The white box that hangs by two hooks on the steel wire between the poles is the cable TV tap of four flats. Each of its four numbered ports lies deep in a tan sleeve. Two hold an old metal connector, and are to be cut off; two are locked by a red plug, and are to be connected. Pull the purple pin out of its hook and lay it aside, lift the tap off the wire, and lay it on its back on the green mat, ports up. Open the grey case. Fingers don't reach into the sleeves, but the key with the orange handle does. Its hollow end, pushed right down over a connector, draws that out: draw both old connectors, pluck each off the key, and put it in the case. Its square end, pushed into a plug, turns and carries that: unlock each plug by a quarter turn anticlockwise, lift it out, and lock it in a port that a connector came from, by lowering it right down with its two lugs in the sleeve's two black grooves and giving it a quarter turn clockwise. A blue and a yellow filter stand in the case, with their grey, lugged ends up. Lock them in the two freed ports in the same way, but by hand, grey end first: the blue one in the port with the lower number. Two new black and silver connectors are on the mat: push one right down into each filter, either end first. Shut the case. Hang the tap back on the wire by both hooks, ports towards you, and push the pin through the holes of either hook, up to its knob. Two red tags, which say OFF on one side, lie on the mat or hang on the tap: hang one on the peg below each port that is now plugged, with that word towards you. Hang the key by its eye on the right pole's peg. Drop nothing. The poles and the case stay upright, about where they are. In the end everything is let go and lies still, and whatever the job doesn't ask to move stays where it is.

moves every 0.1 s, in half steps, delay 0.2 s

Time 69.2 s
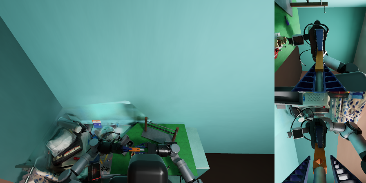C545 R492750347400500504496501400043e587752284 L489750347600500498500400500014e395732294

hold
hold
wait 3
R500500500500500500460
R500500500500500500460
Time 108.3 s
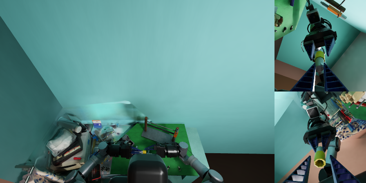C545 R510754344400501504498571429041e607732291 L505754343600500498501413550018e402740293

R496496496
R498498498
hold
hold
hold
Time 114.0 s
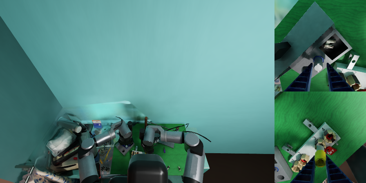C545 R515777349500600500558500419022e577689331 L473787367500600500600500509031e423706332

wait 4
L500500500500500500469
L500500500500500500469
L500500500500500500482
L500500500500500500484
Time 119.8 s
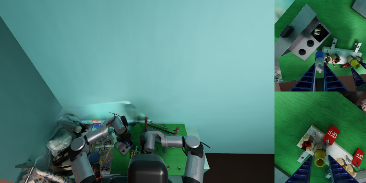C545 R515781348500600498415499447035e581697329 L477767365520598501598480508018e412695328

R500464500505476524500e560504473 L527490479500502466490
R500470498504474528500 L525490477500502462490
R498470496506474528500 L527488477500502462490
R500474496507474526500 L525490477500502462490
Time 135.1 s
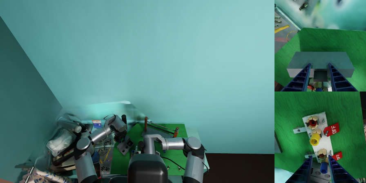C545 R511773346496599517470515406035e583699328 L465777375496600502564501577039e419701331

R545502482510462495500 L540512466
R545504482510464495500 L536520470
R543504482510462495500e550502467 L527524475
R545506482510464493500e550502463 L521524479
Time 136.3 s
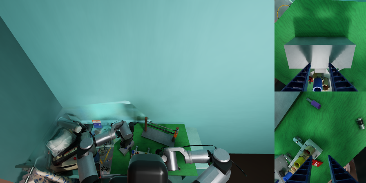C545 R538776339491593534549534420035e611693307 L476782366497600503565500576039e421704332

R553512513513468489500 L488438491
R556512509513466489500 L473442481
R552512503511472489500 L457456472
R546510498509478490500 L452466465
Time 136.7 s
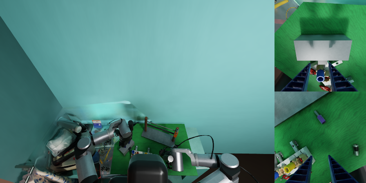C545 R549778342488591541573535442035e617688297 L472772363496600502565501576039e417699330

R540510496507478490500 L450476463
R542510494509478490500 L450476463
R544510492511478491500 L448474461e446466461
R543510488509480490500 L450474463e450464459
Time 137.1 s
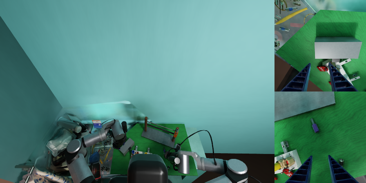C545 R557780342488589544583533456035e621684290 L463766357497600503565500576039e408695325

R547514481509474488500 L473486481
R556516473513468487500 L496498494
R558518463513470485500 L504500498
R552520457513470483500 L504500498
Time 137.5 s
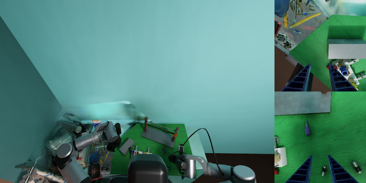C545 R569782340486585550594528479035e623679279 L455762352496600503565500576039e400690319

R541520452513470483500
R533520450511472485500
R518514465505482490500
R512514469504486492500 Le500488498
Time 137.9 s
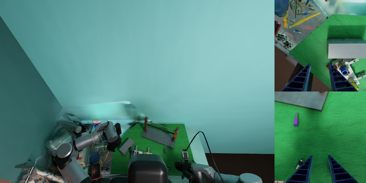C545 R578786331484581556599517503035e623675271 L455762352497600503565500576039e400689319

R505510474511482491500 Le500486498
R506514466507484490500
R505510476504490492500
R507508484504492494500
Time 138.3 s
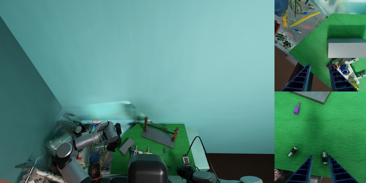C545 R580788326483579558598509516035e623674268 L455762352497600502565500576039e400688319

R507508488506490494500
R509508490504490494500
R509508490502492494500
R508506494504492494500
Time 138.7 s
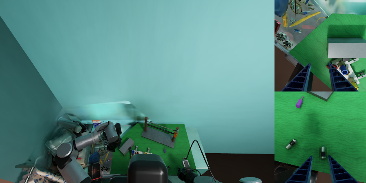C545 R581790323482578560597505522035e623675268 L455762352497600502565500576039e400688319

R508506492504494494500
R508506492504494496500
R506504494
R504504498
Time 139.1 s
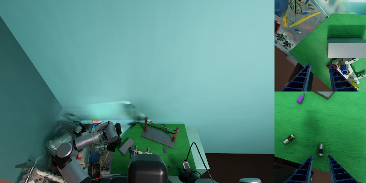C545 R582790322482576562596501528035e623675268 L455762352497600502565500576039e400688319

R500502500
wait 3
R500510504500508498495
R500516508500514498495
R492516506500514502500
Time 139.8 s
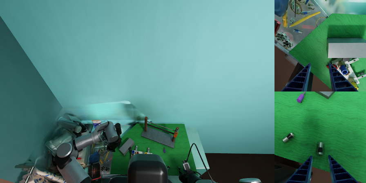C545 R583792322484577562597499526034e624677269 L455762352497600502565500576039e400688319

R494508502500508502500
R496508502
R498510504
R500514506500502500500
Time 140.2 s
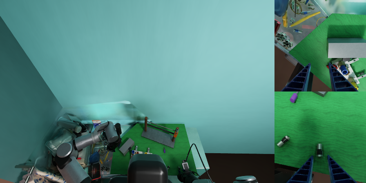C545 R582794323487577563598500520031e625682272 L455762352497600502565500576039e400688319

R500514508
R500510506
R502502504
Re502506492
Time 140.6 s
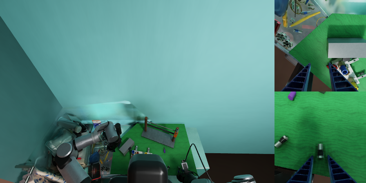C545 R581797324488577563598500519031e625684273 L455762352497600502565500576039e400688319

Re502506492
hold
hold
hold
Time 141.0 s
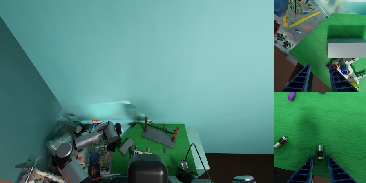C545 R582797324488577563598500519031e625684272 L455762352497600502565500576039e400688319

hold
hold
hold
hold
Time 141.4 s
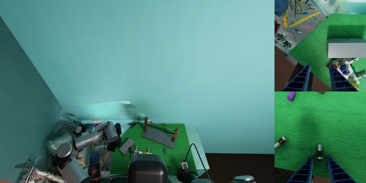C545 R582797324488577563598500519031e625684272 L455762352497600502565500576039e400688319

R500500500500502500470
R500500500500502500470
R498500500500500500483
R496500500500500500488
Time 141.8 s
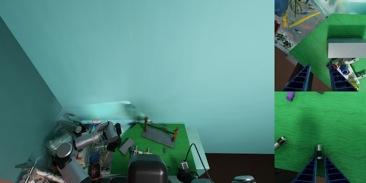C545 R582797324488577563598500518012e625684272 L455762352497600502565500576039e400688319

R498500500500500500489
R498500500500500500489
R502472502 L478500501
R506442504 L456500502
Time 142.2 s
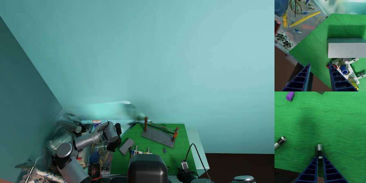C545 R582797324489577563598500518012e624682271 L455762352497600502565500576039e399688318

R505434522496498506490 L466502500
R498444532489496509490 L492502500
R474452535485494513490
R444462529481494517490
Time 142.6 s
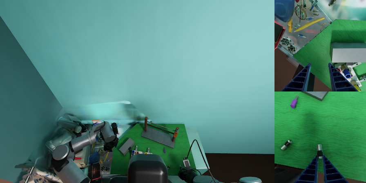C545 R583786326485580558598505519012e623673268 L449762352497600502565500576039e397687316

R447472523487494515490
R441474515483494515490
R435476509479496515490
R438478507481496515490
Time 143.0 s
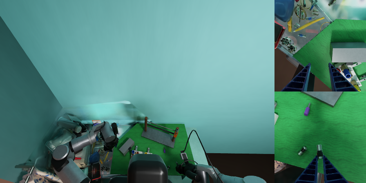C545 R574781329476584548596516521012e622669268 L450762352497600502565500576039e397687316

R433474512477496515490
R437472523475496513490
R457478524483496509490
R459480526483498509490
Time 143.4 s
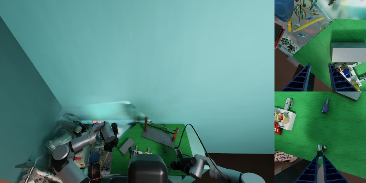C545 R559777329464588530593532518012e622675274 L450762352497600502565500576039e397687316

R447480523473500509490
R455480526482498507490
R457482526482498505490
R447482523474498505490
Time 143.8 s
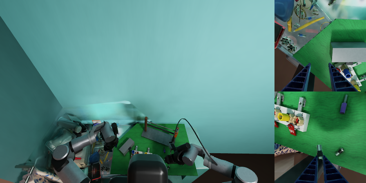C545 R550774332458589517591540514012e622684283 L450762352497600502565500576039e397687316

R451482525480500505490e474558565
R455484526480500501490e464554566
R445486523472500500490
R451486523478500501490
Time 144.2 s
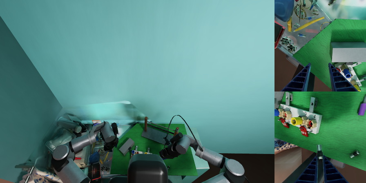C545 R539771336456590499589544507012e616695298 L450762352497600502565500576039e397687316

R455490522478500497490
R445490521470498494490
R453490519478498495490
R455492522478500493490
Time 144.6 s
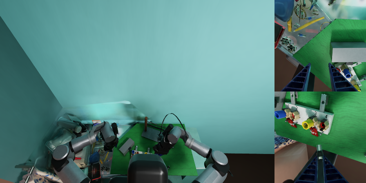C545 R528768339456588483590544501012e606702311 L450762352497600502565500576039e397687316

R445492521470498490490
R457494518478498493490
R467496520482498491490
R463498518479498487490
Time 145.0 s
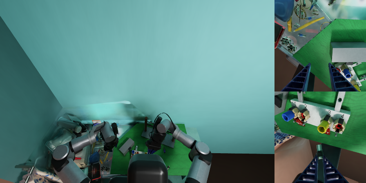C545 R516766343461585465592539494012e586705326 L450762352497600502565500576039e397687316

R457496516481498489490
R479498513488500493490
R485498511492500494490
R485498509490498493490e439480513
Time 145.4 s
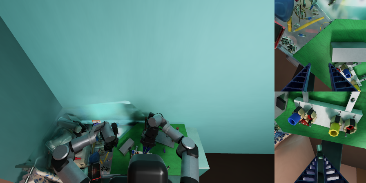C545 R509766345468583454594532491012e569704332 L450762352497600502565500576039e397687316

R482498507490498493490e433478510
R491500512494500492490
R492498508494500494490
R494498506494500496490
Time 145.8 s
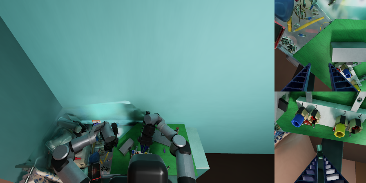C545 R506766347472581448596528491012e558702333 L450762352497600502565500576039e397687316

R494500506496500496490
R494500506496500496490
R494498506496498496490
R496498506
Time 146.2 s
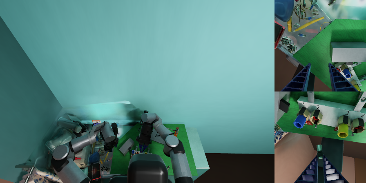C545 R504766347474580445596525491012e549702333 L450762352497600502565500576039e397687316

R502498506
R504498504
hold
hold
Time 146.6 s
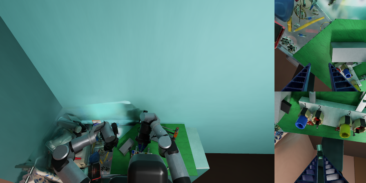C545 R503766348475579445597524491012e540701332 L450762352497600502565500576039e397687316

hold
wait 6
R492500502496516500490
R484500505490532499490
R484502505488538501490
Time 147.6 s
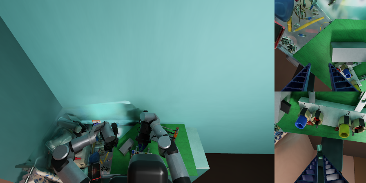C545 R502765348473579445596523486012e543701332 L450762352497600502565500576039e397687316

R482502501488536501490
R482502501488536501490
R480502501490536501490
R482502503490536501490
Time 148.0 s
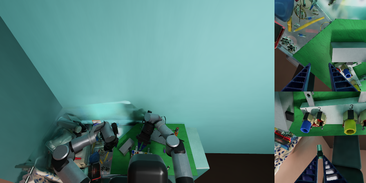C545 R499766349458575448588520457012e555703333 L450762352497600502565500576039e397687316

R480500501488534501490
R480500501488536501490
R482500503490536501490
R484502501488536501490
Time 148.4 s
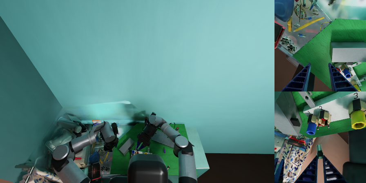C545 R496766351446571455575516436012e567704332 L450762352497600502565500576039e397687316

R482500501488536501490
R482500501488536501490
R480500501490536501490
R482504499490534499490
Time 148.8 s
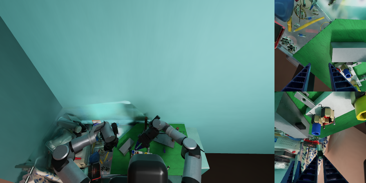C545 R492766352435568466554510416012e578706329 L450762352497600502565500576039e397687316

R484506499488534499490
R490514497492522500490
R496518496496510500490
R496518498498506500490
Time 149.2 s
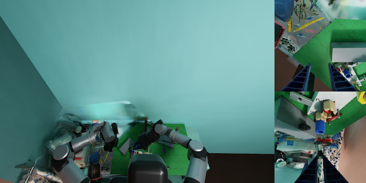C545 R488767353427565479530503405012e586706326 L450762352497600502565500576039e397687316

R496516500498506500490
R498516498498506500490
R496516498498506500490
R498514498498506500490
